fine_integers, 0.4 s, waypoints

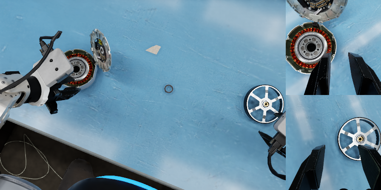R 304 -193 73, 38 59 -71, 92 -33 22, 45. L 227 218 73, 52 -36 -77, -56 -83 1, 24. Camera 83 -2 697, 28 11 -95, 38 -92 0
30410,-19342,7296,-21328,-16421,-10390,4492,22740,21815,7267,26556,-7992,9508,2379

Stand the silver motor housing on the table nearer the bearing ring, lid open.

30407,-19334,7299,-21345,-16424,-10392,4512,21647,21572,9227,26515,-7992,9542,4532
